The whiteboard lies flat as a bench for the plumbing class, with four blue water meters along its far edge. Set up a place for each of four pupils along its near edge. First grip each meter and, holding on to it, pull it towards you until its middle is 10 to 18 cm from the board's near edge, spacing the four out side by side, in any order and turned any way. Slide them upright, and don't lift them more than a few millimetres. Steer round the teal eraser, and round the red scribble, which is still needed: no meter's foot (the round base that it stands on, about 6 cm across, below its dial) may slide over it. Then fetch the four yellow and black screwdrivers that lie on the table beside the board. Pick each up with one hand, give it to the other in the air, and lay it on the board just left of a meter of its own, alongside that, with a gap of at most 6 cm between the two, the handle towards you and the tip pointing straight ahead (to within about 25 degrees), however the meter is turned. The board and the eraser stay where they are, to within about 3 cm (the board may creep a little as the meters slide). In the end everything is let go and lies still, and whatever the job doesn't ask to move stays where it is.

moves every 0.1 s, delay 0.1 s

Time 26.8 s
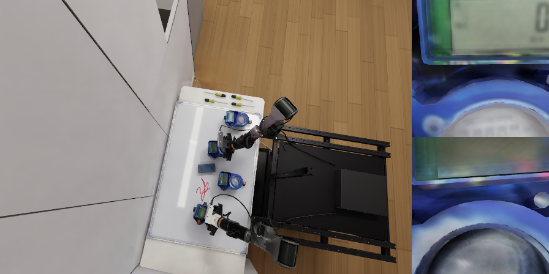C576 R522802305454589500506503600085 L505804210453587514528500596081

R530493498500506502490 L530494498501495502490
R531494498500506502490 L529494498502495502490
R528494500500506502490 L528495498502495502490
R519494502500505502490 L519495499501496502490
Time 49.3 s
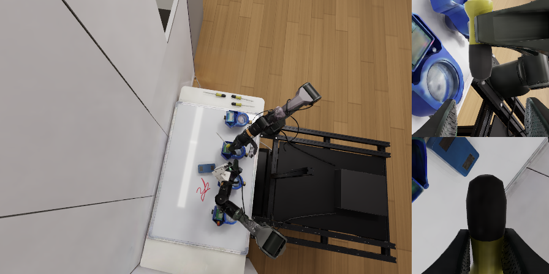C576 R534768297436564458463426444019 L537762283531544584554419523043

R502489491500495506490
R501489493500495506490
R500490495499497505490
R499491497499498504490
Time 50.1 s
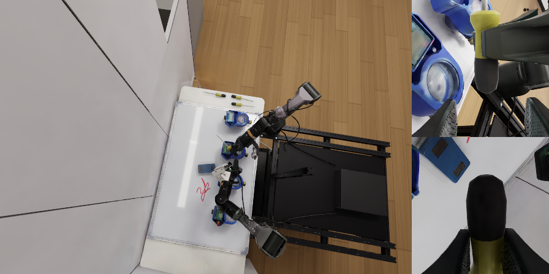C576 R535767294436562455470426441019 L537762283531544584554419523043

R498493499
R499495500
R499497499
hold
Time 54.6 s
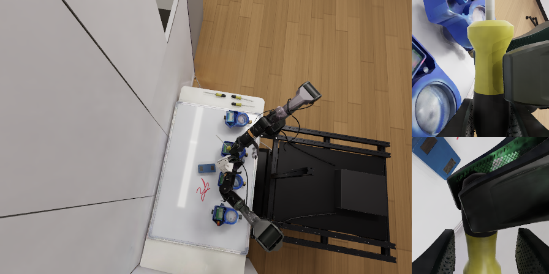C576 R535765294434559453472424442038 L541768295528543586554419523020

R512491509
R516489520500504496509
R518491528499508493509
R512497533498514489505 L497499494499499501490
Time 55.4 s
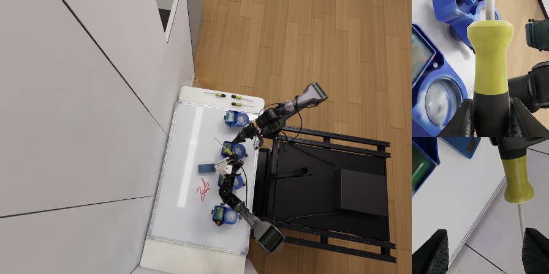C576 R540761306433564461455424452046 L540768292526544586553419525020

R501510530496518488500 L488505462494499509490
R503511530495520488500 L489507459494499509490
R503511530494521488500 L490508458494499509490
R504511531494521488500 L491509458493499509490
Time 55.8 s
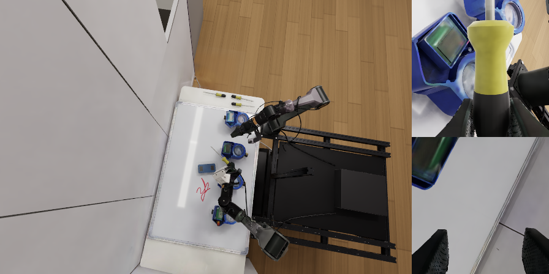C576 R539763316434570473437429468046 L534770279519551584558425533020

R504511532495521488500 L492510458493499509490
R505511531495520489500 L494511457493498508490
R506512529494521489500 L495511457493498508490
R506512529494521488500 L495511457493498508490
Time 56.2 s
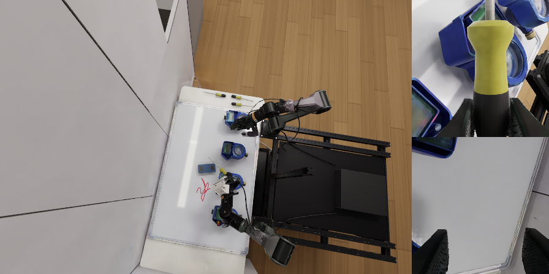C576 R539766326436576484425435488046 L531773265511558580561432540020

R506513529494521488500 L496511457492498508490
R507512530494521488500 L496511457492497508490
R507512530494521488500 L496511457492496508490
R507512529494521488500 L496510456492496508490
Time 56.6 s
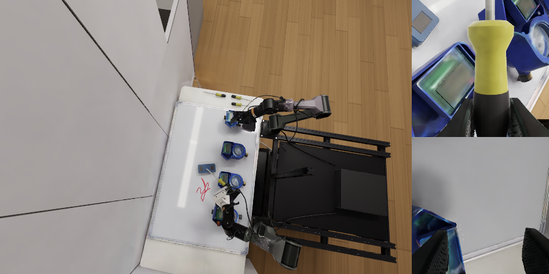C576 R540768336441580494420441511046 L528777251503565576563440549020

R508512529493521489500 L496509456491495508490
R509512530493521489500 L495507456491495508490
R509511530493521489500 L495506456490494508490
R509511529493521488500 L495505456490494507490
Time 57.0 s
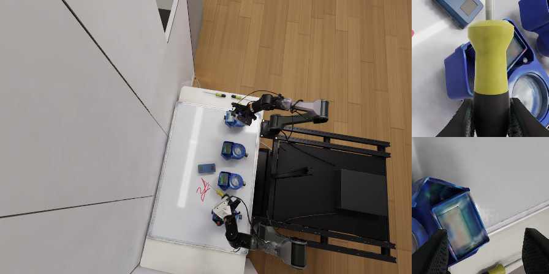C576 R541770346448585502420450534046 L526779236491571570563449559020

R510510529493521488500 L495504455489493507490
R511511529493521488500 L496503455488493506490
R512511530493521489500 L497503455488492506490
R512512529493521489500 L498503455488492505490
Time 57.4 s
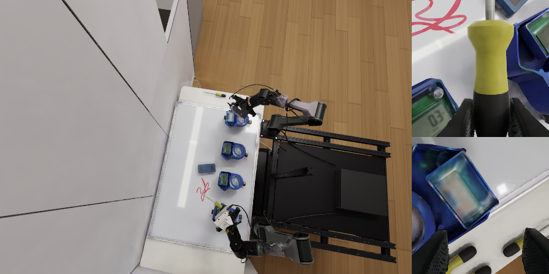C576 R542772356458590507426461555046 L523780222479577561559461570020

R512513529493521489500 L499503454487492505490
R512513529493521489500 L502504454487492503490
R513514528492521489500 L504505454486491502490
R513516527492521489500 L508508455486491500490
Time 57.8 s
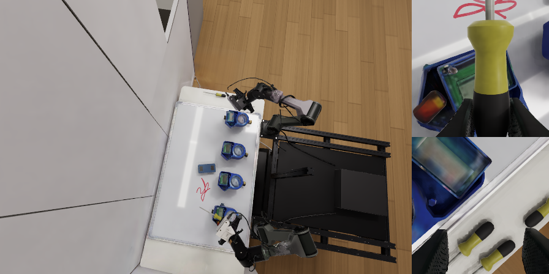C576 R544775366468594509439473574046 L523780207469582548552472581020

R513518526492521489500 L510510456486492499490
R513521525492521489500 L515514459487492497490
R513523524491521489500 L519517461488493496490
R512523520491519490500 L521520468490494495490
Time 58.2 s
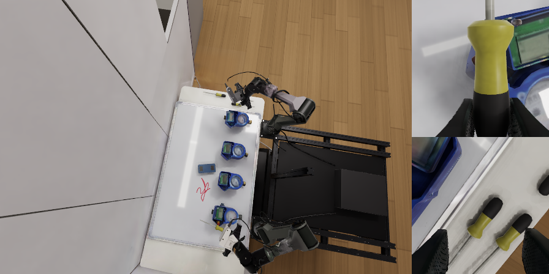C576 R546781375479597507456484588046 L526784193466588533542483589020

R511523517492518491500 L521520473492496495490
R510523514493516491500 L520521478493497495490
R509524513493516491500 L520521480493498495490
R508525513493516492500 L521522484494499495490
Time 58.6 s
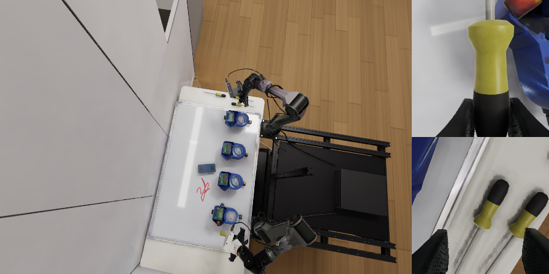C576 R548788381488599502474495596046 L533790186470592526535485592020

R507526513494516493500 L522523485494499494490
R507529512494516493500 L521526488495499495490
R507529511495516493500 L519527490496500495490
R507526509495514494500 L516525492496501496490
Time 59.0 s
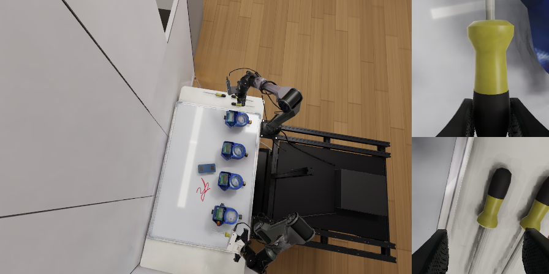C576 R549796385495600497491503600046 L540798183475594523532486594020

R506518506497509495500 L510516494497501497490
R506515504497507496500 L506515495497501498490
R506515503497506496500 L504515495
R507515503497506496500 L504516496
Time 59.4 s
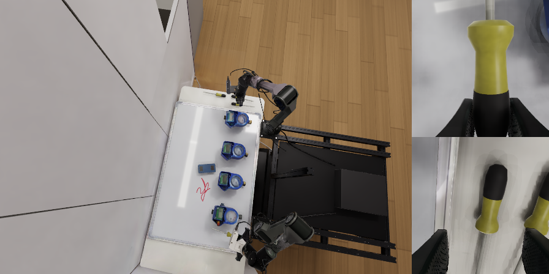C576 R550802387498600494502506600046 L543803182477595520532487594020

R507514502497506496500 L503514496
R506512501498506496500 L502512496
R506512501498505496500 L501511497
R507512501497505496500 L501511497500500499490
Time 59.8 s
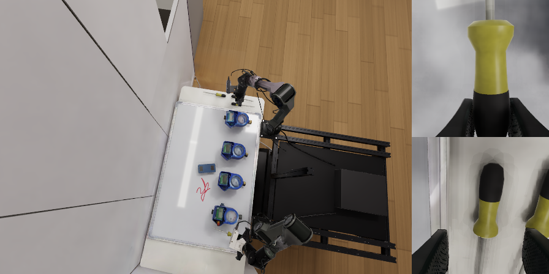C576 R550805388500600492509508599046 L544807181478596519532489594020

R508512500497504496500 L501511498
R507509500498503497500 L501509498
R506506500499502498500 L500506498
R506505499 L500503498
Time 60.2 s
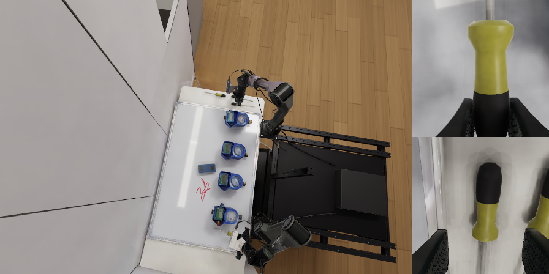C576 R550807389501600491513509599046 L544809181478596520532488594020

R506505498498501497500 L500502498
R506505498498501497500 L501502498
R507505497498500497500 L500502498
R506504498 L500502498
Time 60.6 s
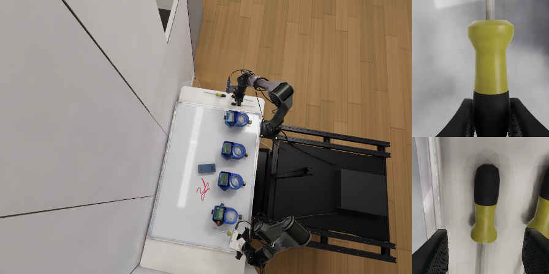C576 R550808389501600491514509599046 L544809181478596520532488594020

R505503498 L500502499
R504502498
R502501498
hold
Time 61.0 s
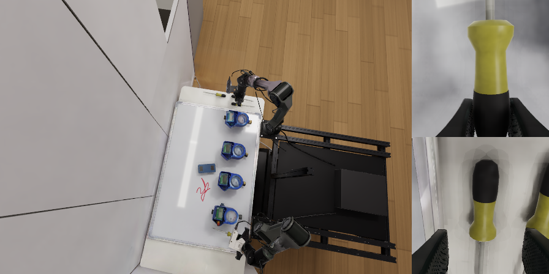C576 R551808389502600490514509599046 L544810181478596519532488594020

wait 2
R502508498501503500500 L501506503501498498490
R504516497503505499500 L502512506503495497490
R503522498503505500500 L501515507503493496490
R498522501503503501500 L500514507503493497490
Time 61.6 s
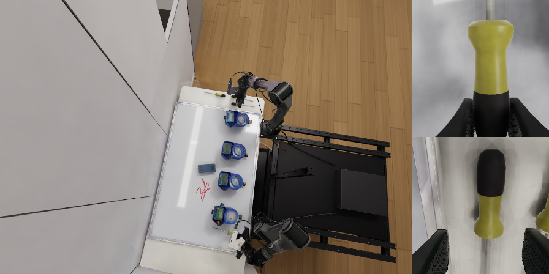C576 R554812387504599490517509598046 L545812182480596520530486594020

R496519502 L499511506503494497490
R495511502 L499507504502496498490
R495509501 L499505504502496499490
R496509500 L500505504502496499490
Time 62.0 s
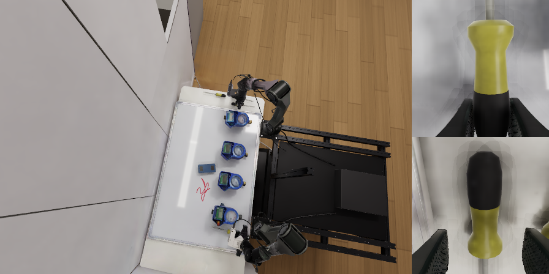C576 R554817388504600491520508598046 L545816184482596522524482595020

R496510499 L500505504502497499490
R496509499 L500505504502497499490
R495509500 L500505504502497498490
R495509500 L500505504501497498490
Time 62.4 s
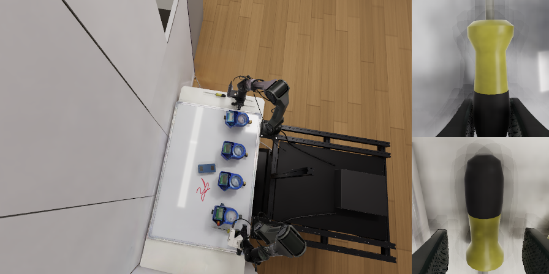C576 R554820388504600491520508598046 L545818185483596524520480596020

R495507500 L500504503
R495503500 L500502502
R495501500
R496500500
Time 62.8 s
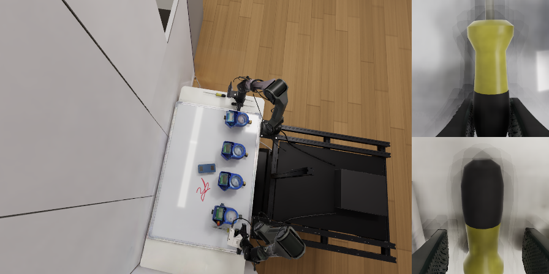C576 R554822388504600492520507598046 L545819185484596524519480596020

R496500500
R496500500
R496500500
R497500500
hold
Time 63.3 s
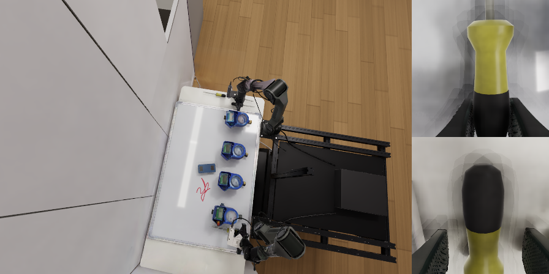C576 R554822388504600492519507598046 L545819185484596524518479596020

hold
hold
hold
R500500500500499500460 L500500500501500500519
R500500500500500500460 L500500500501500500519
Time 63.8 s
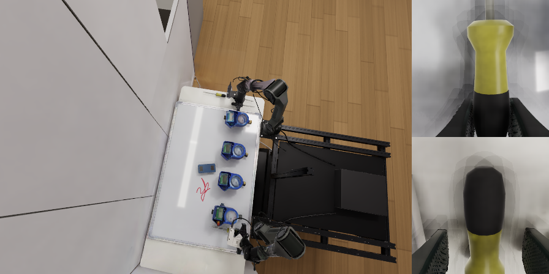C576 R553822388503600492519507598039 L545819185484596524518479596022

R500500500500500500469 L500500500500500500514
R500500500500500500482
R500500500500500500483
R500500501500500500483
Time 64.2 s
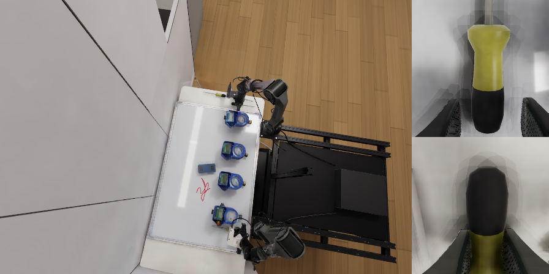C576 R553822387503600492519507598019 L545819186484596524517479596038

hold
R500493501 L499493500
R499486501 L498486500500501501500
R497473502501499501490 L498472499499501501500
R495461503502498501490 L498462499498501501500
